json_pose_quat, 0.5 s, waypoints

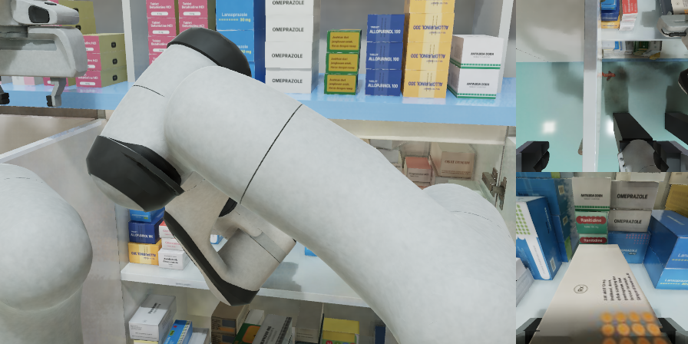R 564 101 106, 82 2 -58, 3 -100 1, 71. L 266 386 436, -1 0 -100, 0 -100 0, 78. Camera -450 -141 563, 93 20 -29, 21 -98 0
{"right": {"position": [0.564, 0.101, 0.106], "rotation": [0.003, -0.888, -0.016, -0.460], "gripper": 0.071}, "left": {"position": [0.266, 0.386, 0.436], "rotation": [0.001, -1.000, -0.001, 0.004], "gripper": 0.078}}

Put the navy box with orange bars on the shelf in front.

{"right": {"position": [0.567, 0.100, 0.072], "rotation": [0.012, -0.896, -0.026, -0.444], "gripper": 0.068}}
